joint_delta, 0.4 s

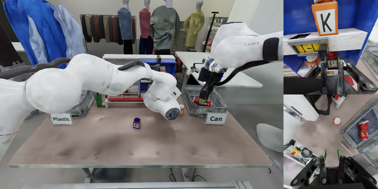R joints 53 -22 -38 -131 -14 113 -21, 448 -322 194, 0 0 -100, 72 -70 0, 47. L joints -27 47 -31 -84 121 117 -121, 675 -135 127, 98 1 -20, 2 -100 0, 39. Camera -58 15 561, 83 -3 -55, -2 -100 2

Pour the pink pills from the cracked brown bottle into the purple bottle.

R500500500500500500500499 L495433480396472457469461
